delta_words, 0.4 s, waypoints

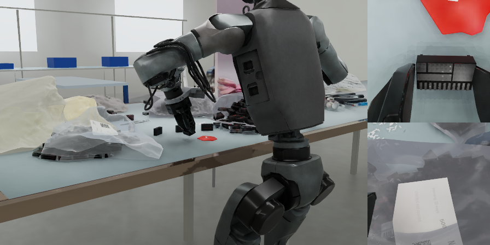R 278 57 1323, -71 60 38, 49 2 87, 82. L 14 211 1068, 37 92 15, 46 -3 -89, 37. Camera 242, 0 18 98, 100 0 0

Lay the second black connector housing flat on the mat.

R right 0 L left 18 down 5 near 5 tipnear 3 ccw 1 tipleft 8 close 10
